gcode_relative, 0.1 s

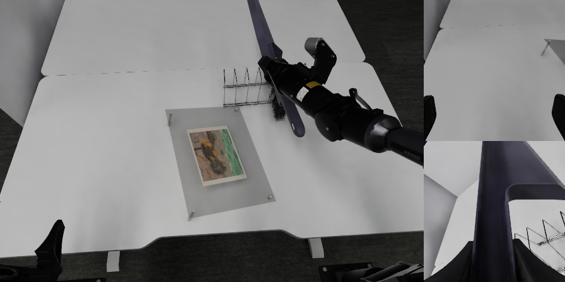R 465 -152 256, 89 35 -28, 5 -70 -71, 30. L 112 301 273, 90 1 -43, -1 -100 -6, 101. Camera 16 7 701, 49 -3 -87, -5 -100 0

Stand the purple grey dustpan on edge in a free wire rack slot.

T1 G91 G1 X-1.0 Y-12.2 Z0.9 A1.8 B1.1 C-0.8 S0.0
